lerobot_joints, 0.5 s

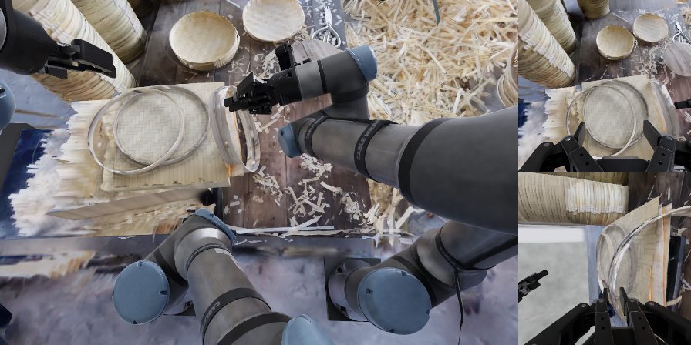R joints -62 -109 -123 9 153 51, 424 92 328, -12 94 -31, 3 -31 -95, 22. L joints -43 -55 -110 -87 70 43, 375 324 484, 44 -2 -90, 0 -100 3, 87. Camera 68 6 821, 34 3 -94, 3 -100 -2
{"right_j1.pos": -62.4, "right_j2.pos": -108.9, "right_j3.pos": -123.4, "right_j4.pos": 8.9, "right_j5.pos": 153.1, "right_j6.pos": 50.6, "right_grip.pos": 25, "left_j1.pos": -42.8, "left_j2.pos": -55.1, "left_j3.pos": -110.2, "left_j4.pos": -87.1, "left_j5.pos": 70.2, "left_j6.pos": 43.5, "left_grip.pos": 100}

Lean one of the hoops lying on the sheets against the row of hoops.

{"right_j1.pos": -77.0, "right_j2.pos": -94.4, "right_j3.pos": -121.3, "right_j4.pos": -34.7, "right_j5.pos": 155.7, "right_j6.pos": 14.6, "right_grip.pos": 36, "left_j1.pos": -37.8, "left_j2.pos": -74.1, "left_j3.pos": -107.7, "left_j4.pos": -85.3, "left_j5.pos": 82.9, "left_j6.pos": 46.5, "left_grip.pos": 48}
